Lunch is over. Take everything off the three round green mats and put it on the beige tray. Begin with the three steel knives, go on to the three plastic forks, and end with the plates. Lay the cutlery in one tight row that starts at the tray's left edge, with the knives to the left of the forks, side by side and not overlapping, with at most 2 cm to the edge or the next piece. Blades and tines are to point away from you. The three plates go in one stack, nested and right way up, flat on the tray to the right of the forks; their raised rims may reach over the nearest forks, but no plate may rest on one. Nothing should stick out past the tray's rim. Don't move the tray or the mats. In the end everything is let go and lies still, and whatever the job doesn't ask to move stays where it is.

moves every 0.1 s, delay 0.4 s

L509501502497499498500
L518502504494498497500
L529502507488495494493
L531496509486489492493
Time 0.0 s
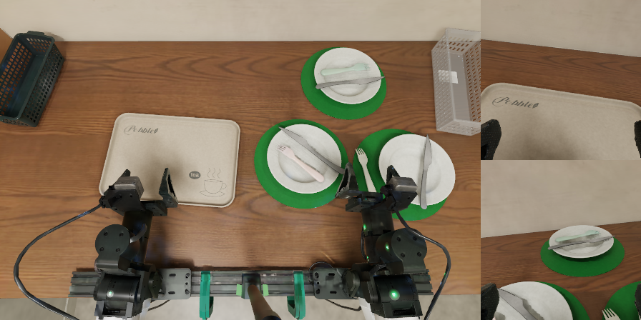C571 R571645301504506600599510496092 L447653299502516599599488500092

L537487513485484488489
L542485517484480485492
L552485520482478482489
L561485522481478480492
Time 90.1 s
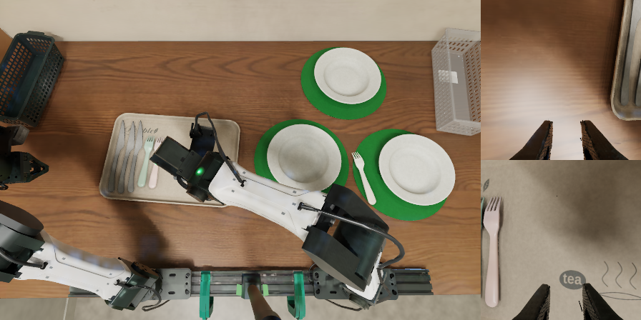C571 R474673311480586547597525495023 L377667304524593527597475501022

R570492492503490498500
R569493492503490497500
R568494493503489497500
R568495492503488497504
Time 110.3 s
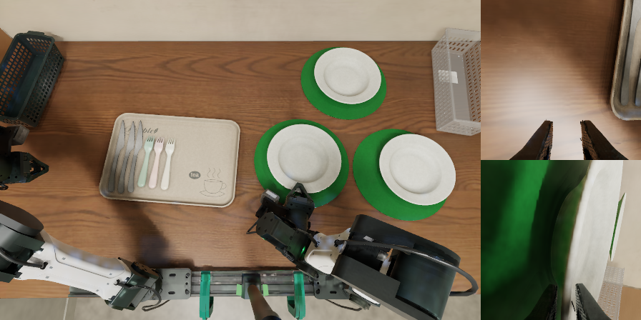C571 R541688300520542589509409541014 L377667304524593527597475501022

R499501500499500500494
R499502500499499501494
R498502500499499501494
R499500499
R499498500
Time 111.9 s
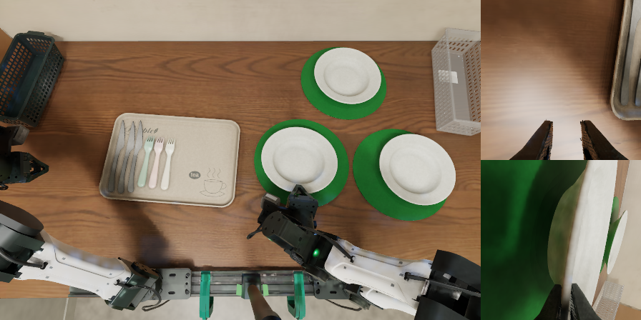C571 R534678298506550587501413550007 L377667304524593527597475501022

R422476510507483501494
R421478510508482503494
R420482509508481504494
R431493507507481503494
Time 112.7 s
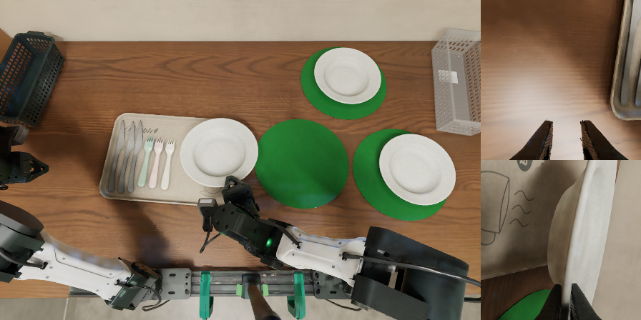C571 R488675301465549580480413544007 L377667304524593527597475501022

R488496509506501506494
R491497509505502505494
R494498508504503504494
R495499507504503503494
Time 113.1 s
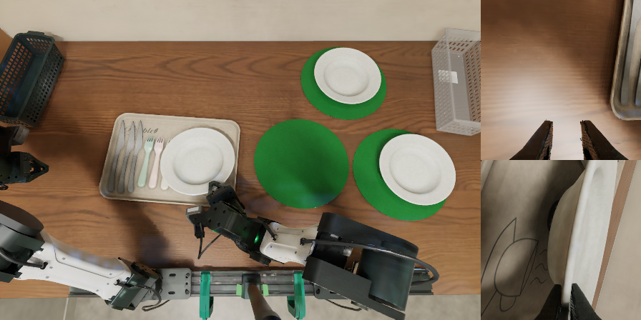C571 R480683300454550574473413542007 L377667304524593527597475501022

R496500507503503502494
R497500506503503501494
R497499506502503501494
R497498505502503501494
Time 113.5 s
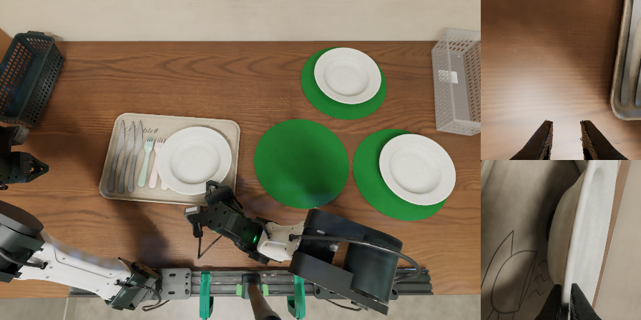C571 R478684300452546575476411539007 L377667304524593527597475501022

R497498505502503501494
R497498505502503501494
R497498505502503501494
R498498505502502501494
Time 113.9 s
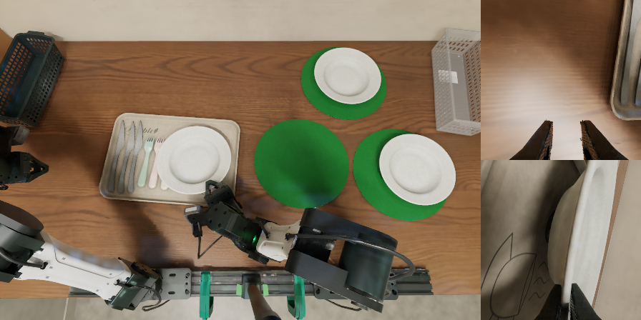C571 R478684301452546575476411539007 L377667304524593527597475501022

R499498503
R500498502
R500498502
R501497502
R501497502
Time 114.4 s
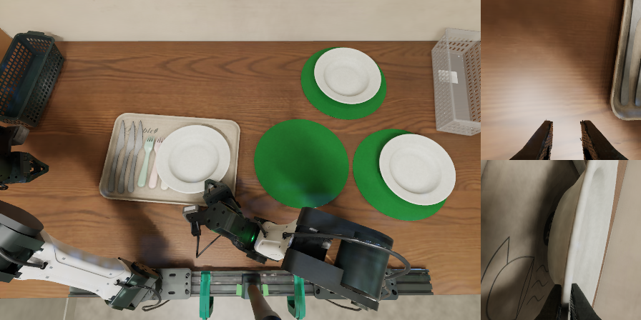C571 R477685301453545576476411538007 L377667304524593527597475501022

R500498502
R501498502
R500498501
R501498501
R501498501
R501498501
R501498501
R500498501
R500498501
R500498500
R499498500
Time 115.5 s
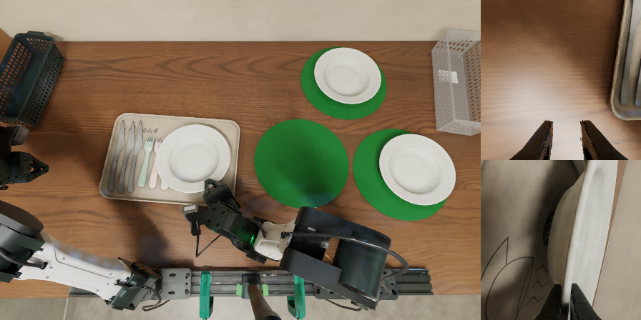C571 R477685302453544576477410538007 L377667304524593527597475501022

R499498500
R499498500
R499499500500500501514
R499500500500500501506
R499502500500500500518
R499506499499499500512
R502505492499498499508
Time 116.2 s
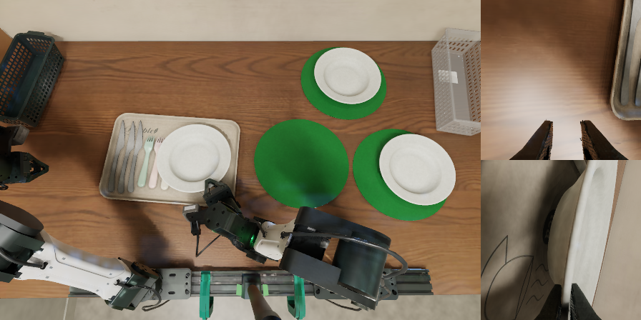C571 R478685302453544577477410538008 L377667304524593527597475501022

R506504486498498498500
R510503481498498498500
R513501477498498498500
R513494474497500499500
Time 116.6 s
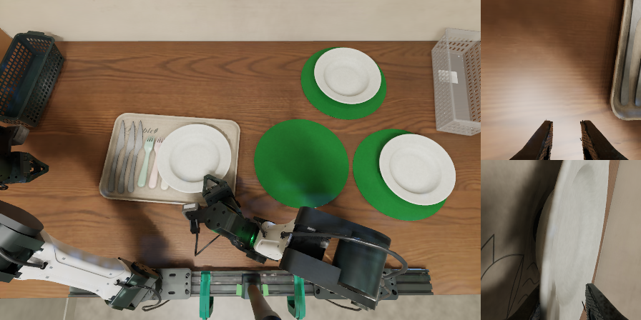C571 R478683303454541578480409536028 L377667304524593527597475501022

R512490474497502500500
R523479476497511502500
R535472478498520502500
R556474483499530503500
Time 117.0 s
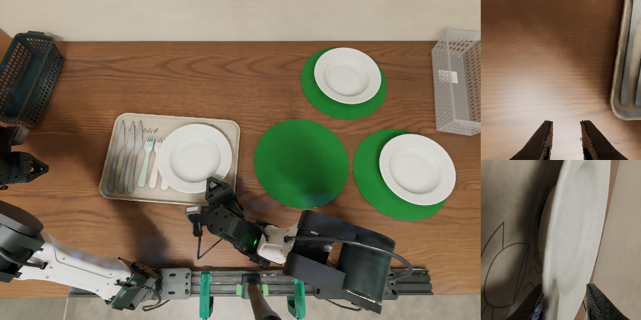C571 R481682299456542579477409536028 L377667304524593527597475501022

R569477489500536506500
R577484497502539510500
R578487502505540514500
R578493504506539515500
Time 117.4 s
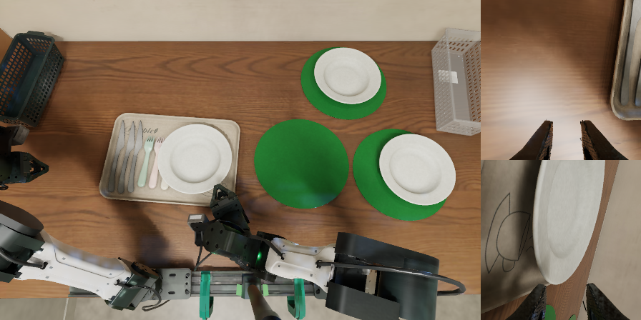C571 R491675293472546584477412540028 L377667304524593527597475501022

R579497505506538515500
R580499506506538515500
R582503504506537514500
R586507502505537511505
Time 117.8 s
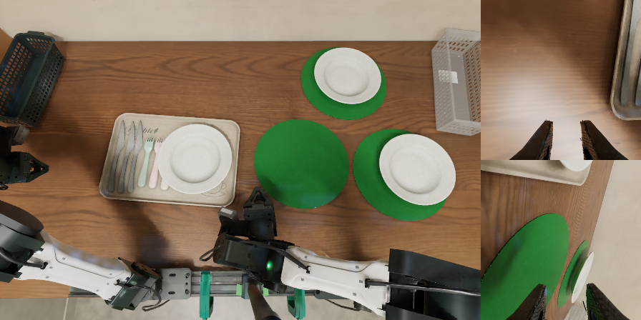C571 R515671292505544589487412545028 L377667304524593527597475501022

R590511498503536507505
R591512497501535504500
R590513495500534501500
R586516495498532499500
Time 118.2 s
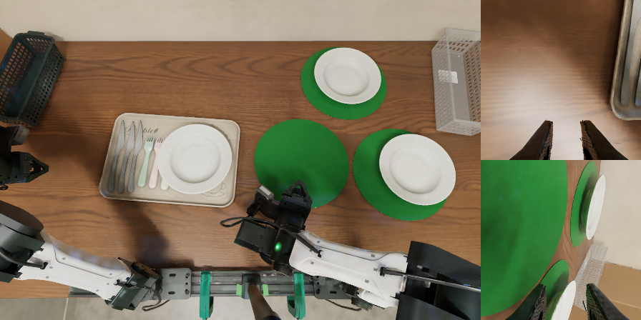C571 R540669296537541583512409539029 L377667304524593527597475501022

R582519494494529497500
R567523492489522495500
R553527491486517495500
R530527488484508495500
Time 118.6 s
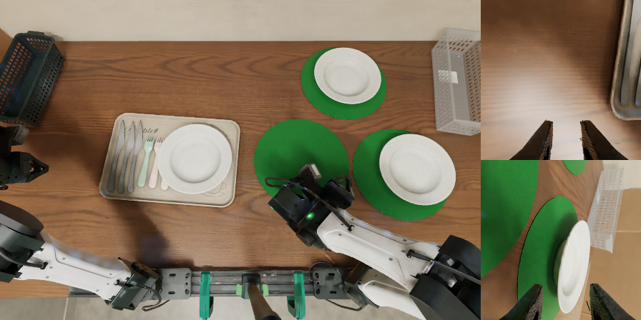C571 R573671299569540560537409518033 L377667304524593527597475501022

R514522485484502497500
R504515487488498499500
R502514487491498500500
R502514487491499500500
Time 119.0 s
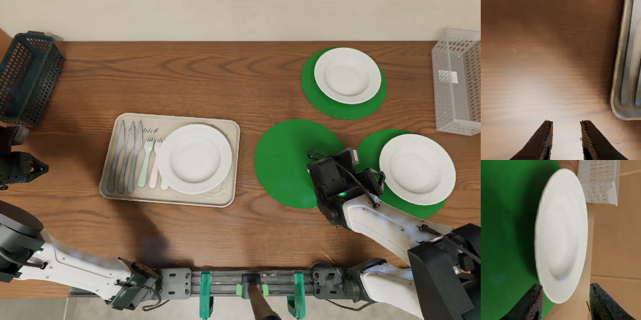C571 R591674302582538542540408506033 L377667304524593527597475501022

R502514487492499500500
R502512489493499501500
R501509492495499501500
R500505496497499501500
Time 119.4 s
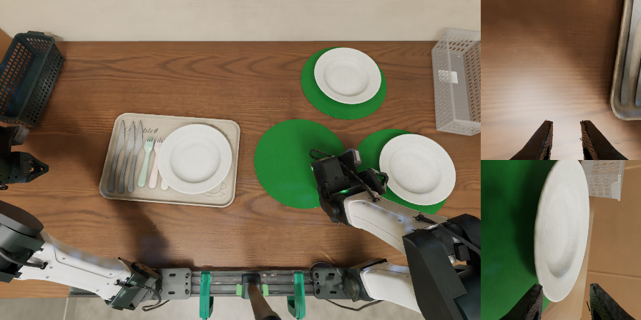C571 R592675301583538540538408510033 L377667304524593527597475501022

R500503498
R500501499
R500500499
hold
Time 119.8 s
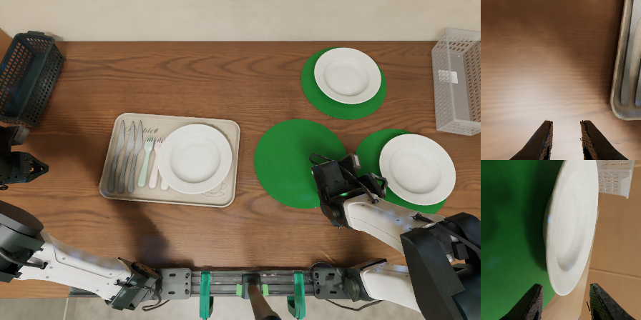C571 R593678298583541538538409516033 L377667304524593527597475501022

hold
hold
R502509501
R503518502
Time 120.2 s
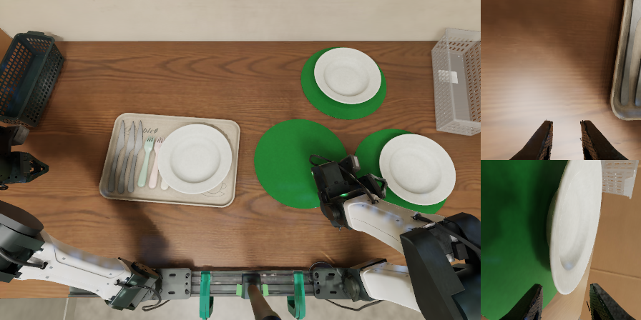C571 R593679298583542538538409517033 L377667304524593527597475501022

R507522501
R509522501497500498500
R512514503497500498500
R514508504496499498500
R515503505496499499500
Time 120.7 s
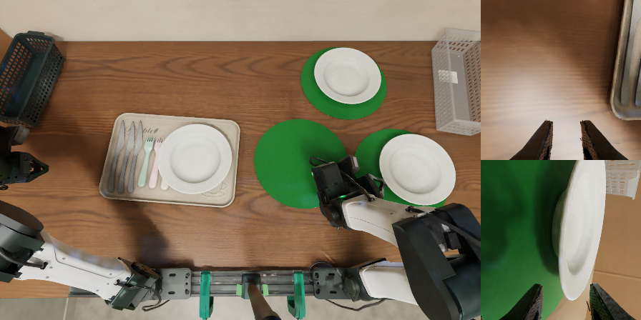C571 R593682299582541539539409514033 L377667304524593527597475501022

R515503505495498499500
R514504506494498499500
R514504506494497499500
R513504507495497499500
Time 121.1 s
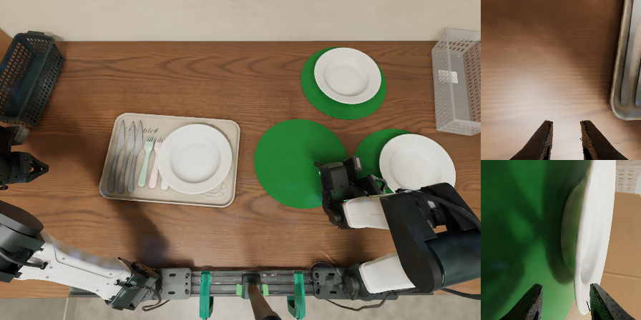C571 R598686300583540538539409511033 L377667304524593527597475501022

R513504507495497499500
R508504504495497500500
R503504502496497500500
R499502503498498500500
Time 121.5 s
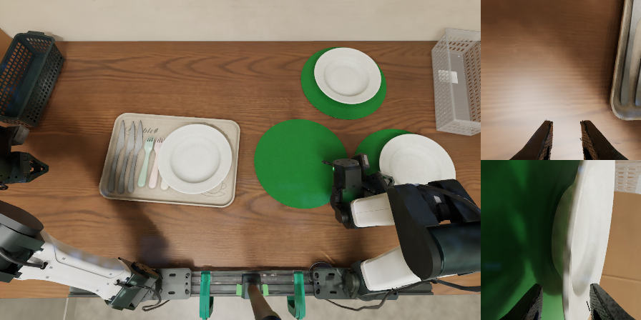C571 R603687302584540537539408512033 L377667304524593527597475501022

R499501503
R499501503
R499501503
R499500503
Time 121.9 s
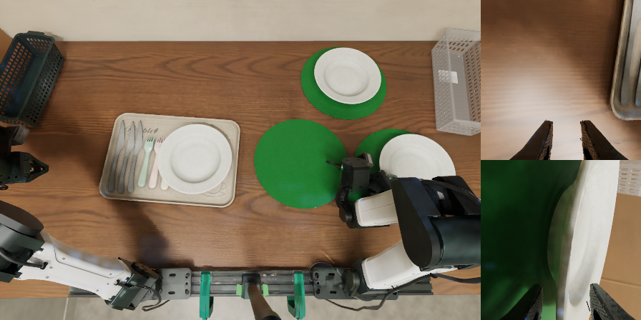C571 R606687303583541537538409516033 L377667304524593527597475501022

R499499503
R500499503
R500499503
R500499503
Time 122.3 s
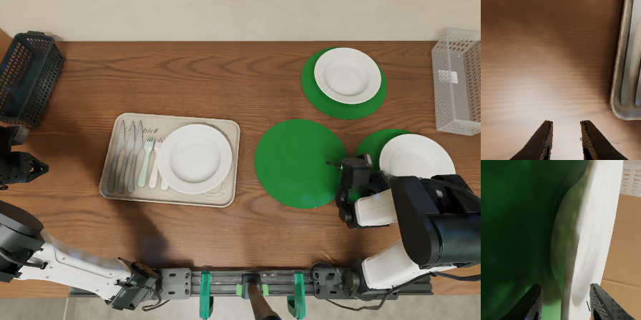C571 R606688303583541537538409517033 L377667304524593527597475501022

R500499502
R500498502
R500498502
R500498502
R500498502
R500499502
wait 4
R500500500500500500481
R500500500500500500481
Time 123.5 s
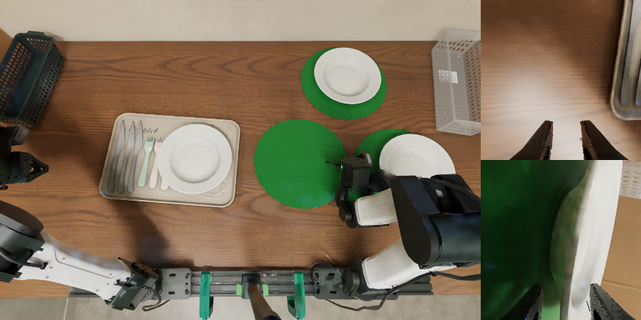C571 R606688303583541537538409517033 L377667304524593527597475501022

R500500500500500500491
hold
hold
hold
R500500500500500500486
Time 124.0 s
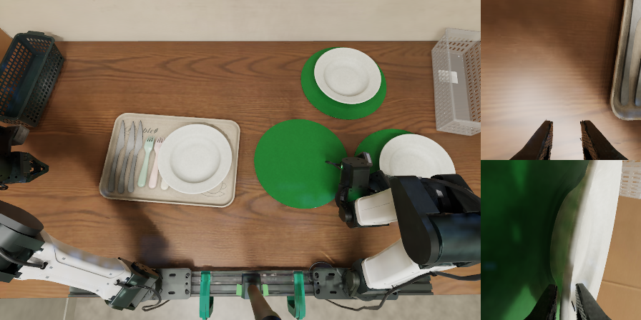C571 R606688303583541537538409517014 L377667304524593527597475501022

R500500500500500500486
R500501499499500501494
R499501500499499501494
R499501500500499501494
R499499500
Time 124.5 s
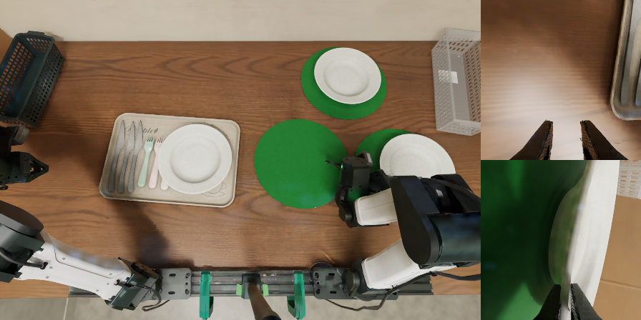C571 R606687304583541537537409516007 L377667304524593527597475501022

R499497499
R499488500
R499480500
R499471502502498501494
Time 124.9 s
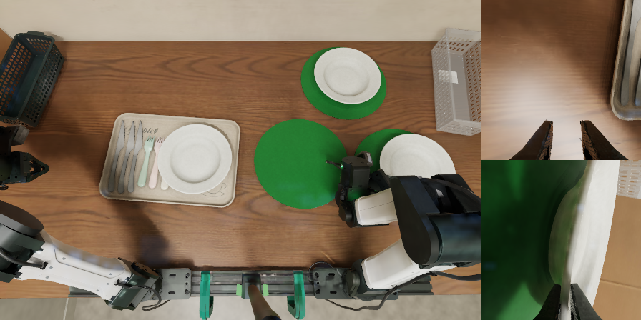C571 R606687304584541537537409516007 L377667304524593527597475501022

R500464504504497499494
R488453510506490498494
R477443513506484496494
R458447517507480495494
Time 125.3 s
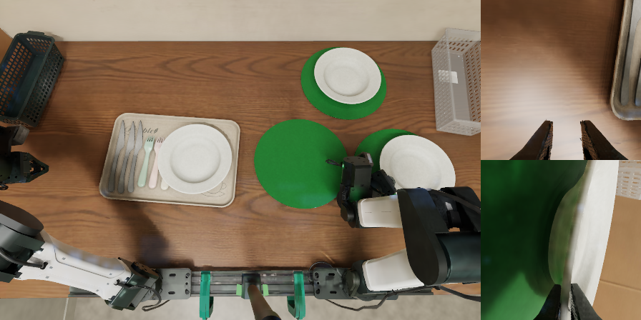C571 R605686302582544537539410521007 L377667304524593527597475501022

R443456522507477495494
R435468523507478496494
R434469524509481498494
R433468522511482499494
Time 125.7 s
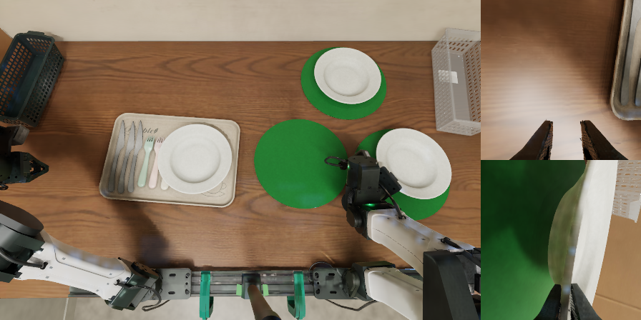C571 R599677304573549548540413529007 L377667304524593527597475501022

R433470520512483500494
R433473515511483499494
R433475513510483499494
R431473511511482500494
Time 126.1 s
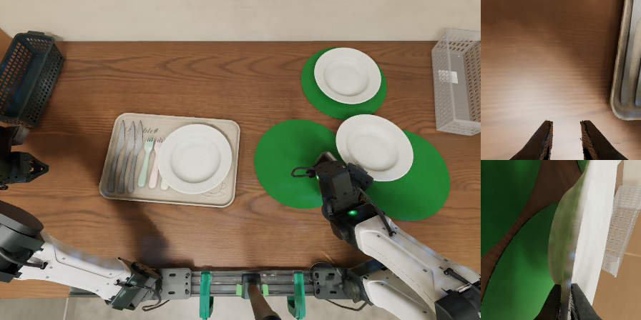C571 R575673309553551568527414543007 L377667304524593527597475501022

R429472510511480501494
R428473506510479500494
R427475502508478499494
R426476498508478499494
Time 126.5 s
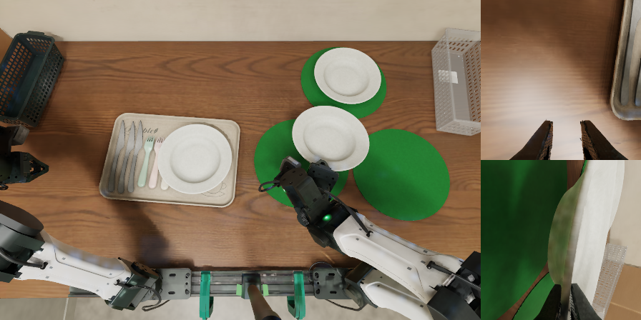C571 R550672312531551580516414548007 L377667304524593527597475501022

R424476496508479500494
R424475493508480501494
R424475491508480502494
R424478489508479503494
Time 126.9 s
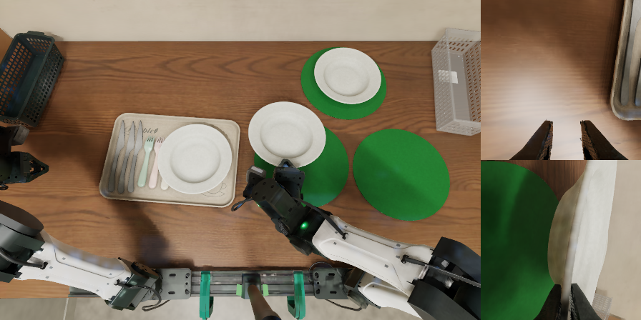C571 R526670311505549587503413549007 L377667304524593527597475501022

R423481487508478503494
R433493488507478502494
R442503489507478502494
R463508494506484502494
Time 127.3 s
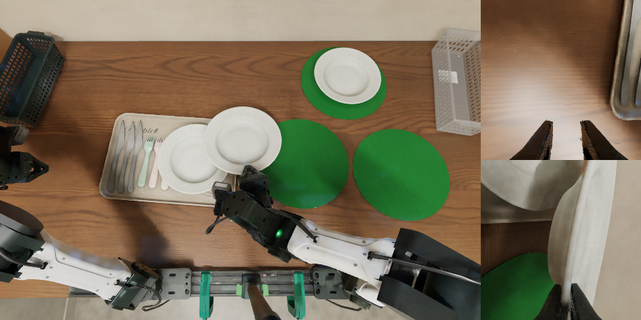C571 R499670306478548585488412547007 L377667304524593527597475501022

R477509498505489501494
R488506500505495502494
R494506502505498502494
R499504502504501501494
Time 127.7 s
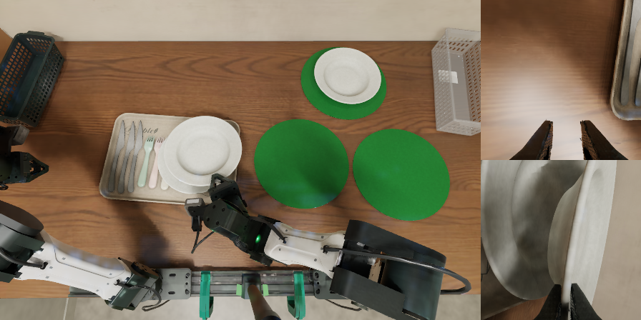C571 R482675302460547579480412542007 L377667304524593527597475501022

R502503502504502501494
R502500503504502502494
R503502503503502501494
R503501502503502500494
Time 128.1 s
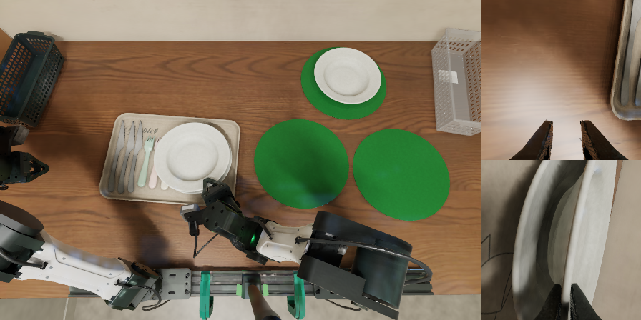C571 R477680301452545575477411539007 L377667304524593527597475501022

R503500501503502500494
R503500501503502499494
R504499501502502499494
R504499501502502499494
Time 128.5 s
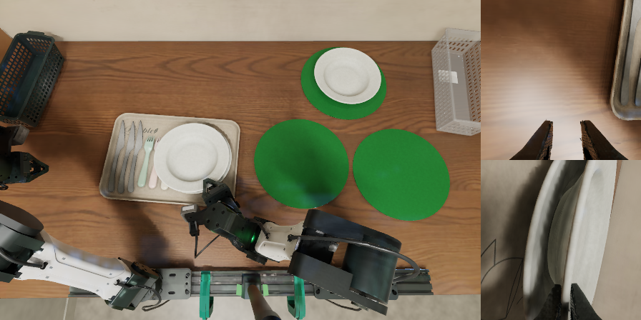C571 R477682301452544576478410538007 L377667304524593527597475501022

R504499501502502499494
R504499501502502499494
R504499501
R503499501
R501498501
R500498500
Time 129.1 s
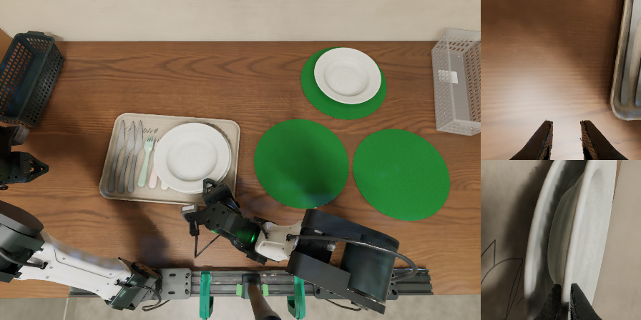C571 R477682301452543576478410538007 L377667304524593527597475501022

R499498500
R499498500
R499498500
R499498500
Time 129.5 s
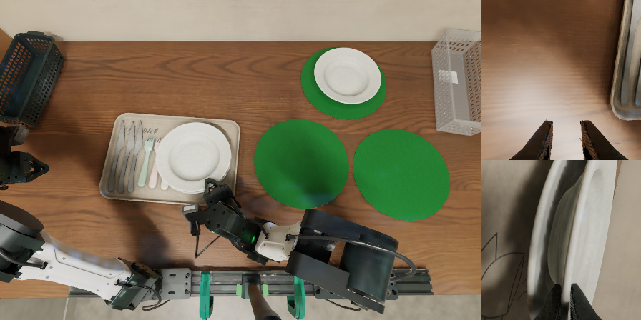C571 R478682302453543577478410537007 L377667304524593527597475501022

R499498500
R499498500
R499498500
R499498500
R499498500
R499498500
R499498500
R499498500
R499498500
hold
R499501500
R499503500
R500504500
R501506499
R501506499500500499514
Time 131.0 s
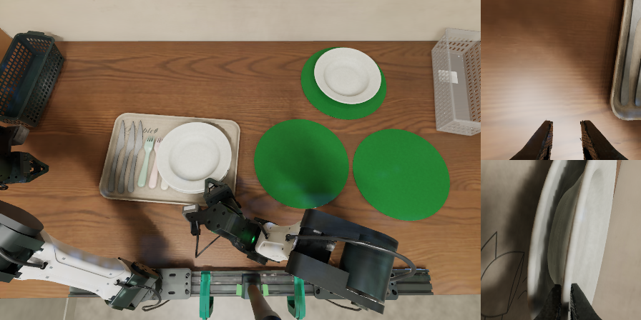C571 R478682302453543577478410537007 L377667304524593527597475501022

R501505499500500499506
R502507499499500498509
R503511499498500496500
R506509494498499497500
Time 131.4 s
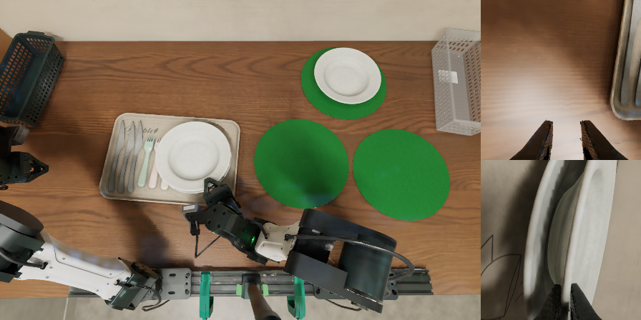C571 R477681302453541578480409536008 L377667304524593527597475501022

R509505489498499497500
R512503484
R511496481
R511490481499500501500
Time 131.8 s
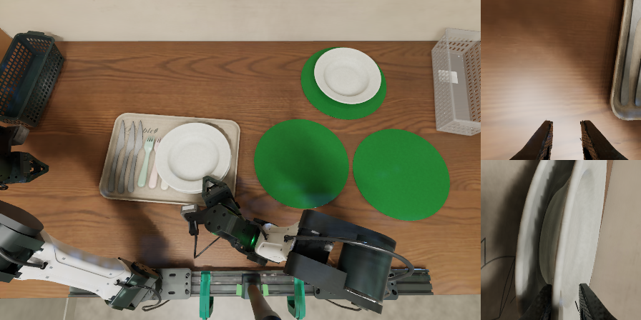C571 R477681302453540579481408535019 L377667304524593527597475501022

R512487482
R521476487499504501500
R531468491498507501500
R548466506499510503500
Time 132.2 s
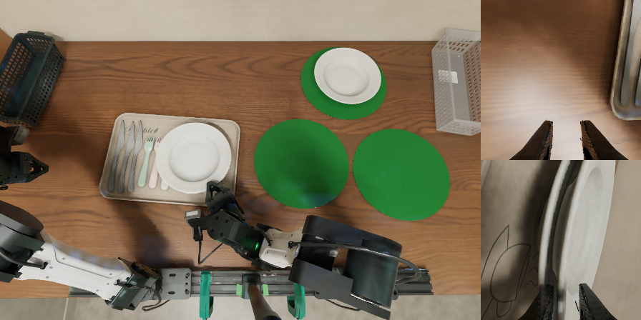C571 R480681298454541578478409535019 L377667304524593527597475501022

R560472518500511505500
R571490531499511502506
R573502536498510499506
R568509536498506497500
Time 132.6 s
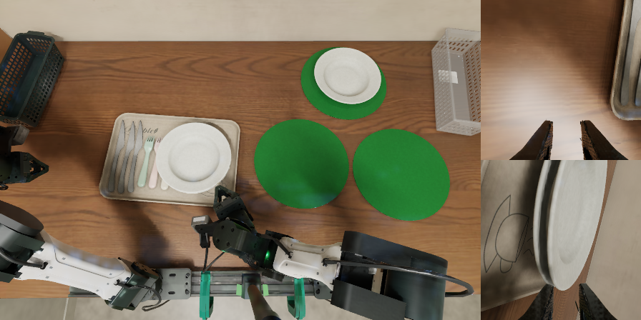C571 R489671294458542581479409536019 L377667304524593527597475501022

R563509534498503498500
R561511533497501497500
R558512532497499498500
R556511531497498498505
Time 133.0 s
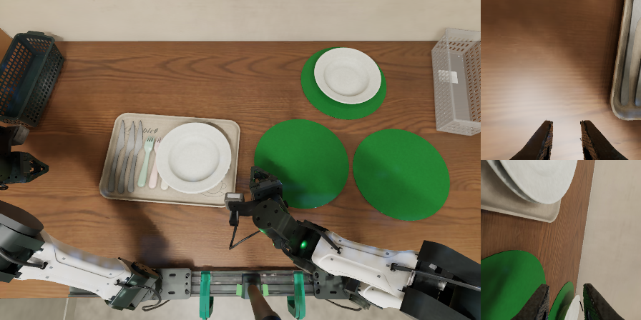C571 R512667306472539588489408538024 L377667304524593527597475501022

R554514531496497498505
R553518531495497498500
R550513534496497499500
R549505541499497500500
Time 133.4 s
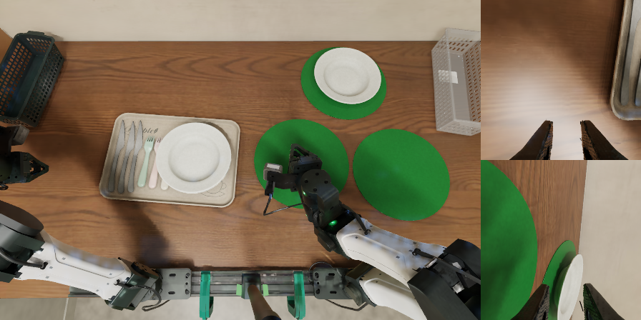C571 R537667321486538591495407538026 L377667304524593527597475501022

R549502544501497501500
R547507545501498501505
R544511545500499501505
R530515541500499501500
